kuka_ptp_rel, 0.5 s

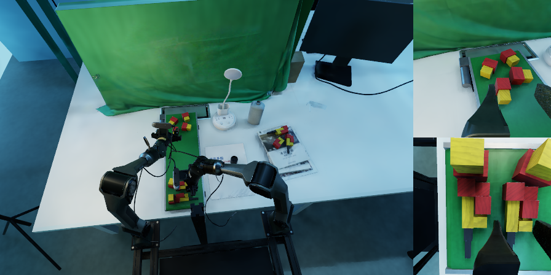R joints 61 111 -76 12 44 -40, 183 92 51, 0 30 -95, 100 3 1, 49. L joints -23 96 -51 -30 -15 27, 449 164 134, 85 -18 -50, -21 -98 0, 57. Camera -173 15 1040, 53 -3 -85, -8 -100 -2

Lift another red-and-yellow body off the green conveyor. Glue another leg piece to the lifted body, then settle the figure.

R: PTP_REL {A1 -0.23, A2 -0.03, A3 -0.15, A4 0.55, A5 0.38, A6 -0.37}
R: GRIP(41.7)
L: PTP_REL {A1 0.08, A2 -0.03, A3 0.23, A4 1.17, A5 -0.22, A6 -1.18}
L: GRIP(57.8)
